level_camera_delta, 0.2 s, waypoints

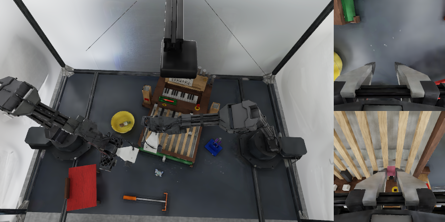R -11 897 360, 10 94 34, -97 1 25, 14. L -216 903 208, 1 100 -1, -25 0 -97, 38. Camera 998, 2 90 43, 100 -2 0

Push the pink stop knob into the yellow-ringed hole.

R498502543501503502486 L547505457501517501501
